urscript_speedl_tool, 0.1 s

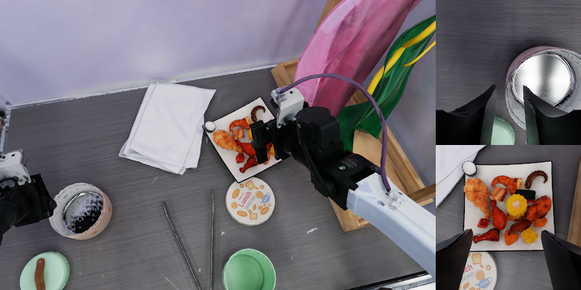R 131 609 317, -40 55 74, 88 0 48, 88. L -419 673 163, -13 81 57, 97 -1 23, 30. Camera 769, 0 90 43, 100 0 0

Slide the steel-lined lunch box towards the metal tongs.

speedl(in_tool([0.000, 0.000, 0.000, 0.00, 0.00, 0.00]), a=5) # right
rq_move(0) # right
speedl(in_tool([-0.044, 0.005, 0.024, -0.03, -0.11, -0.05]), a=5) # left
rq_move(167) # left
